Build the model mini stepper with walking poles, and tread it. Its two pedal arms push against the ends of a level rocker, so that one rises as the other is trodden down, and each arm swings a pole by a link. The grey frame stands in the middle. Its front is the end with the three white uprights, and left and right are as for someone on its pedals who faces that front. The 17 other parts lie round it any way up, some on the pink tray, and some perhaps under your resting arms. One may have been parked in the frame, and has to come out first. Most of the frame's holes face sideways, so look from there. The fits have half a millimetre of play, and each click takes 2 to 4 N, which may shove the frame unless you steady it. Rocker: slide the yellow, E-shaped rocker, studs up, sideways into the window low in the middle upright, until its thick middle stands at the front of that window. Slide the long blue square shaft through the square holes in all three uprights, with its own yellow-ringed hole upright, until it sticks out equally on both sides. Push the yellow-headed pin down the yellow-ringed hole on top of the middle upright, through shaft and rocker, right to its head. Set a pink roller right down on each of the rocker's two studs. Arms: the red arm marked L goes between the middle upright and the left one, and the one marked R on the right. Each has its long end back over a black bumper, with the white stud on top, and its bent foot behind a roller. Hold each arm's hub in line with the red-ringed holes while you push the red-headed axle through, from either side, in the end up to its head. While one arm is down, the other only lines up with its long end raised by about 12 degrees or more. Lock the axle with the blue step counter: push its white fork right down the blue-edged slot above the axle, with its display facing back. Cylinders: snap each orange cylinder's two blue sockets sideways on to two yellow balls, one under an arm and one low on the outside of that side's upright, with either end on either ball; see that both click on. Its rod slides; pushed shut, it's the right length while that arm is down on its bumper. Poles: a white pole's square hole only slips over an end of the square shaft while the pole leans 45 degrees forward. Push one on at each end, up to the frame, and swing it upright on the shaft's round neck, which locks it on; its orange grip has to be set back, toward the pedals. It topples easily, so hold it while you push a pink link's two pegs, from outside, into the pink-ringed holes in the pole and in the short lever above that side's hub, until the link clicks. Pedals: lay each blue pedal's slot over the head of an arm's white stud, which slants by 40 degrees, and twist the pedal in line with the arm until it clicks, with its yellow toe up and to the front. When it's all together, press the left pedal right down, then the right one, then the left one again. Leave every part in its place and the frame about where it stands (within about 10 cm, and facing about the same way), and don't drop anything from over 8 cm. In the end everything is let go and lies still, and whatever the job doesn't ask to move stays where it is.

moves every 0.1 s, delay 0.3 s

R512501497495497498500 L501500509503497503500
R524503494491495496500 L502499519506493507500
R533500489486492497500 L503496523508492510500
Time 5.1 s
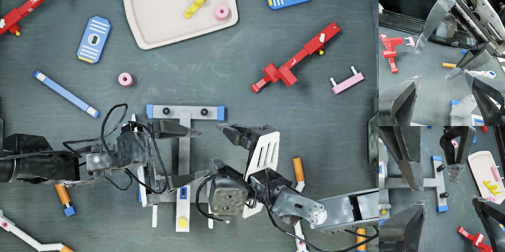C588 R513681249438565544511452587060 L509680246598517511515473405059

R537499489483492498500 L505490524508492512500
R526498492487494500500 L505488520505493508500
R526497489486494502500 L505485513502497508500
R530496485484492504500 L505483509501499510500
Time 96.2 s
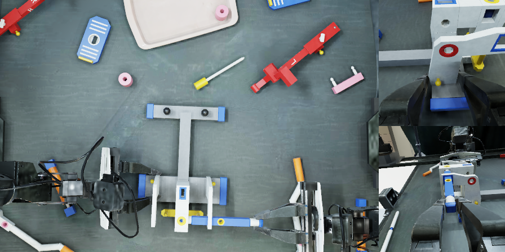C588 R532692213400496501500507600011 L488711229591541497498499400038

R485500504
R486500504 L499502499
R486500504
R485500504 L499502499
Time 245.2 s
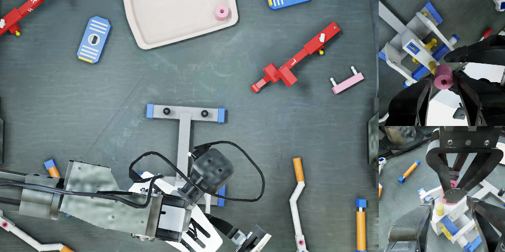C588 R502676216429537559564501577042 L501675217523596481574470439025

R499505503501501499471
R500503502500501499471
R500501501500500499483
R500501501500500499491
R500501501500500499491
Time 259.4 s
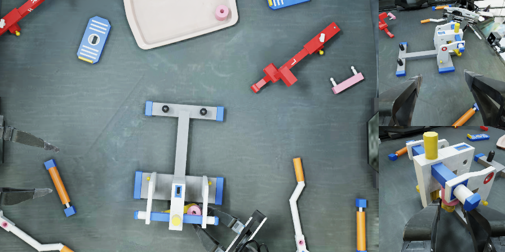C588 R506704215422524558559497581022 L448671239591538483483498401058

R497498509500503501490
R497498510500503501490
R498498509500503501490
R498499507
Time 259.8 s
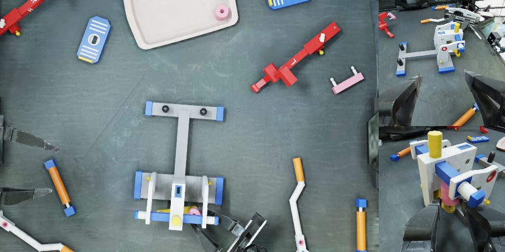C588 R505704214422522559560497580022 L448671239591538483483498401058

R498499505
R499499502
hold
hold
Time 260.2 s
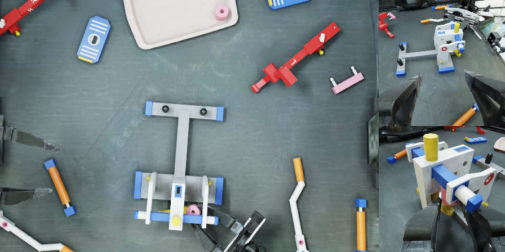C588 R505703216423522560561497579022 L448671239591538483483498401058

hold
R500501500
R500504499
R500506497
R501507496
R501508497
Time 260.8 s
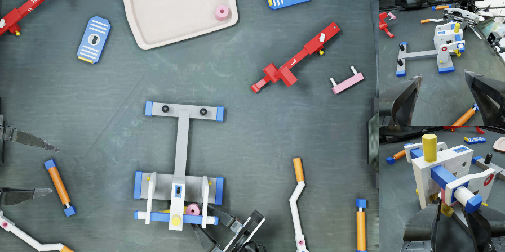C588 R505704216423521561561497579022 L448671239591538483483498401058

R502509497
R501508496
R501506497
R501506497
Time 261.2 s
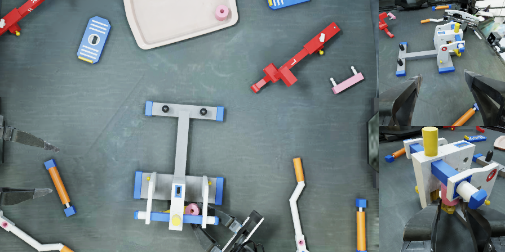C588 R505706216424521561562497578022 L448671239591539483483498401058

R502505497
R502505497
R502505497
R502505497
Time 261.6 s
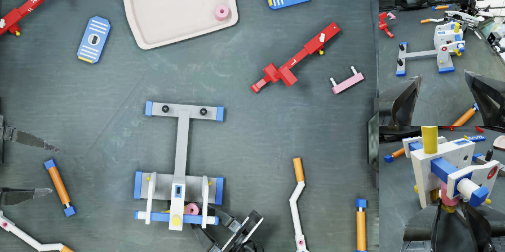C588 R505706216424520562563498578022 L448671239591539483483498401058

R502505497
R502504497
R501504497
R501504497
R502505497
R502504498
R502505498
R501504497
R501504497
R501504497
R501502498500499500490
R500500500
R500500499500500500514
R501500500500500499506
hold
R500497500
R500497500
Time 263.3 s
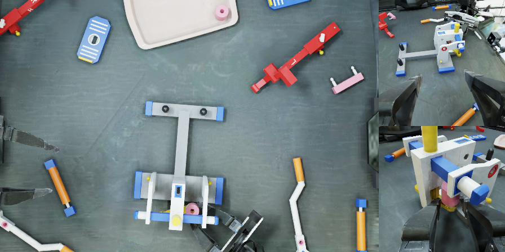C588 R505707216424521561562498578028 L448671239591539483483498401058

R500496500
R500496500
R500496500
R500497499
R500497500
R499497499
R511495490
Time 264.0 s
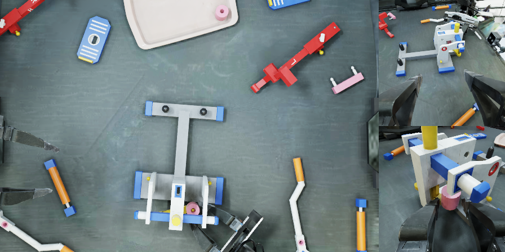C588 R505707216424521561562498578028 L448671239591539483483498401058

R521492481
R526489475500499501513
R526487477501499500513
R525480484500502500508
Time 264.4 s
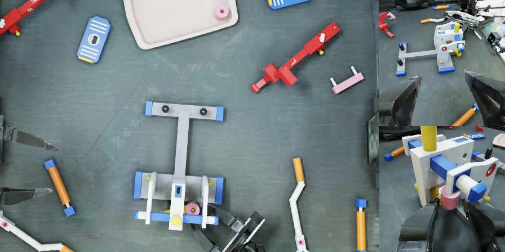C588 R506706215424521562563498578028 L448671239591539483483498401058

R525474489499504500500
R519467504497509501500
R514465518496513501500
R507470529495516500500
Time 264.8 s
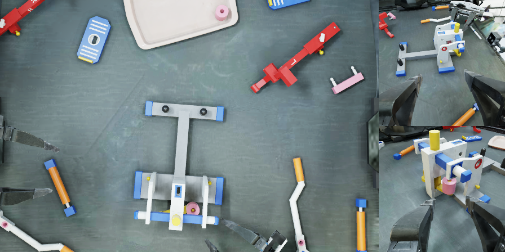C588 R515700207424521562563498578040 L448671239591539483483498401058

R502474535494517500500
R500475541493519501500
R501472545492520501500
R504470547490521501500
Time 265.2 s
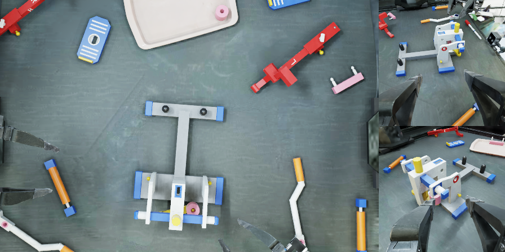C588 R521688212433524571573502568040 L448671239591539483483498401058

R507470547490522501500
R510471547490522501500
R513472546489522501500
R516473544488521501500
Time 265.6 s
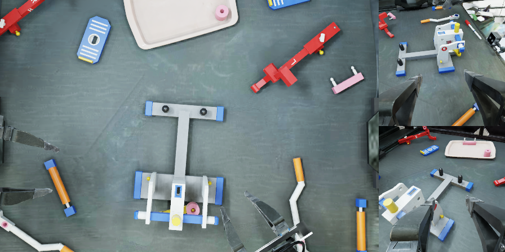C588 R522678227452531582587508549040 L448671239591539483483498401058

R518473542488521501500
R519477539488520501500
R518482537488519501500
R511489525491513501500
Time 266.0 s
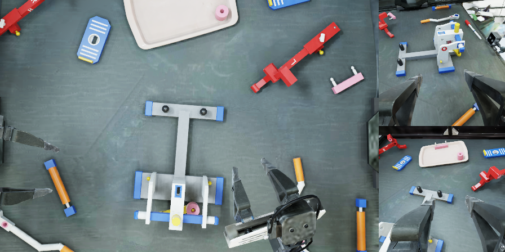C588 R527668243473543586596513523040 L448671239591539483483498401058

R506498522491513501500
R503506522489515501500
R498515525486518502500
R493521526486519503500
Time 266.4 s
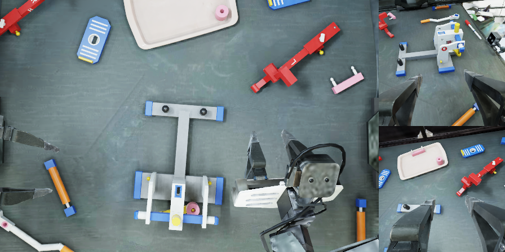C588 R533662254490554584599516501040 L448671239591539483483498401058

R488526524486519504500
R487529523486519504500
R486528524487520505500
R487528525488520506500
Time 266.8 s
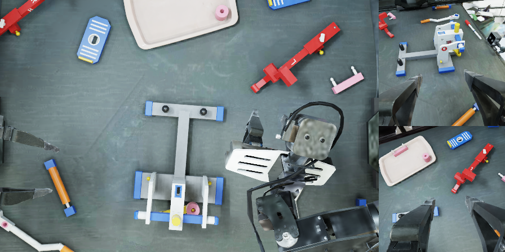C588 R534666262505567574596516479040 L448671239591539483483498401058

R486528525488520506500
R487526525488520507500
R487525526488520507500
R487525527489520508500
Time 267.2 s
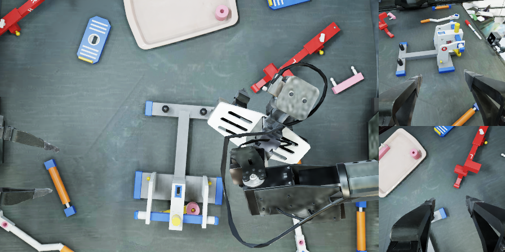C588 R530675270516578560588516455040 L448671239591539483483498401058

R487524529489520508500
R488523530490521508500
R488522531490521509500
R489522532491521509500
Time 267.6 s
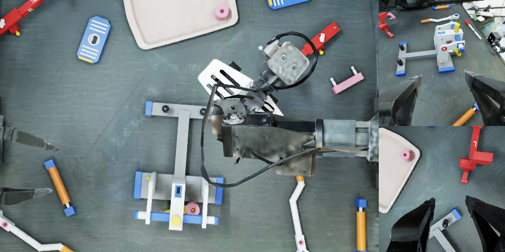C588 R527682278521588543574515434040 L448671239591539483483498401058

R490520534491521509500
R490519535491521510500
R490518536492521510500
R491518537492522510500
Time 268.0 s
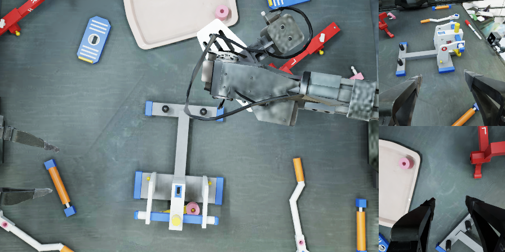C588 R524689288521594527554512417040 L448671239591539483483498401058

R493516538493521510500
R494515536494519509500
R495512529495515507500
R496509524497512506500
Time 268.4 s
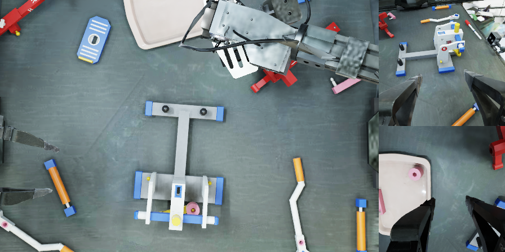C588 R521693299515598513532508405040 L448671239591539483483498401058

R496507521497511506500
R497507519498510505500
R498507518498509504500
R498506514499507503500
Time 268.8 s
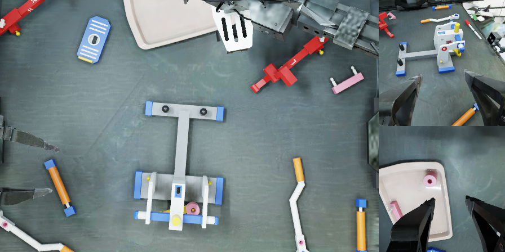C588 R520696307509599505516504401040 L448671239591539483483498401058

R498505512499506503500
R498505512499506503500
R498506513499506503500
R499506514499506502500
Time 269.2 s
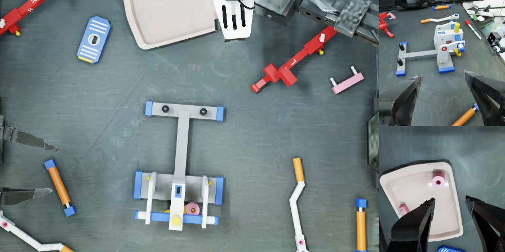C588 R520697311505600503508502400040 L448671239591539483483498401058

R498504513499505502500
R499504510499504501500
R499503507500503501500
R499503505
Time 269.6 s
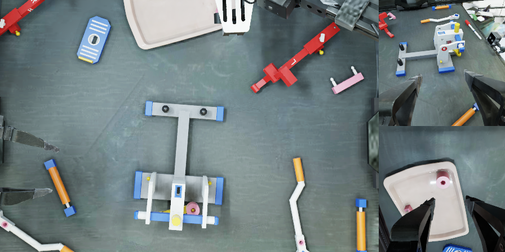C588 R520698314503600501504501400040 L448671239591539483483498401058

R500503505
R500503505
R500503505
R500503504
R500503502
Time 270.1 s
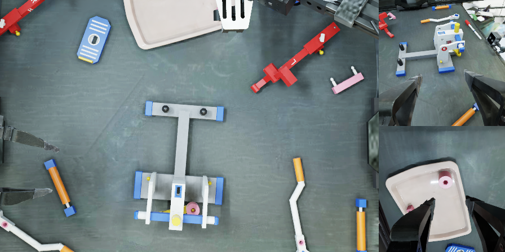C588 R520698315502600501502501400040 L448671239591539483483498401058

R499501502
hold
hold
hold
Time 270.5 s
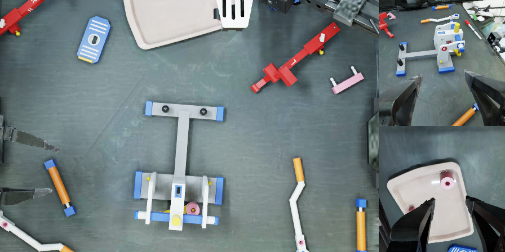C588 R520699316502600501501501400040 L448671239591539483483498401058

hold
R501512499
R501520500
R502521497
R504520497
R503518497
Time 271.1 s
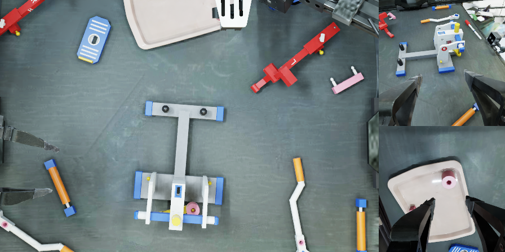C588 R519701316501600501501501400040 L448671239591539483483498401058

R504518497
R503516496
R504514496
R503512497
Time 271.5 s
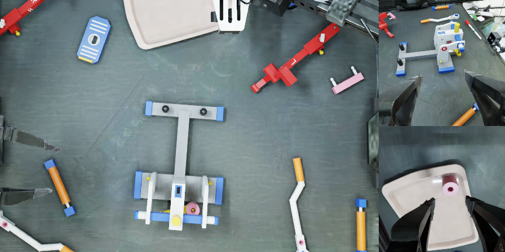C588 R519706316501600502500502400040 L448671239591539483483498401058

R503511497
R504512496
R504512497
R503508496
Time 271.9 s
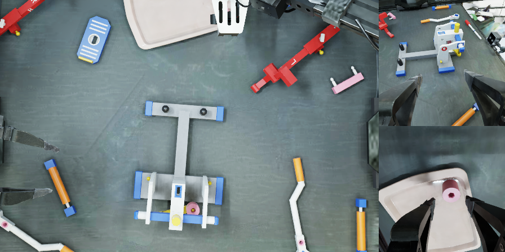C588 R519710316501600502500502400040 L448671239591539483483498401058

R503505497
R503503497
R503503497
R503503496
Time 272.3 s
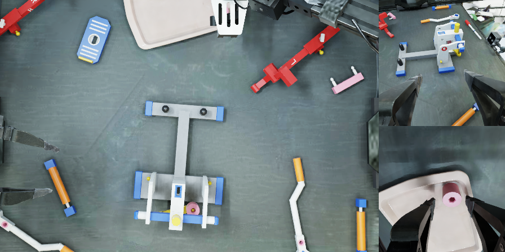C588 R519712316501600502500502400040 L448671239591539483483498401058

R503503497
R503502497499500499472
R501501498499500499472
R501501499500500500483
R500500498500500500489
R500501499500500500489
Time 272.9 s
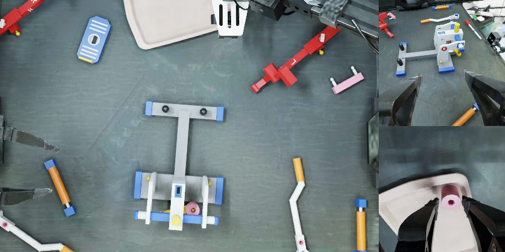C588 R520713316501600501500501400027 L448671239591539483483498401058

R500500499500500500489
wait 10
R500490500 L505500505502497505500
R500479500 L510501510504494509500
R496475499499500502490 L516498515505490513500
R491473499500501504490 L519497519506488514500
R485478494499502508490 L521496522508486514500
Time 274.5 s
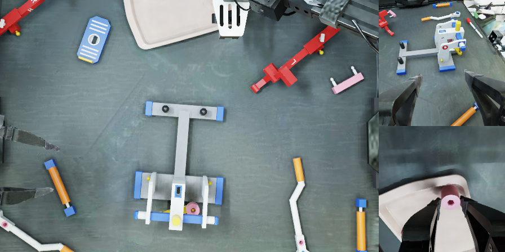C588 R521713315503600500500500400024 L448672239590542485485498401058

R480480489498503510490 L522496523508485514500
R473481481496505514490 L521496524509485513483
R469482475495506516490 L520494523508485512483
R475485480496505513490 L515494517506490507490
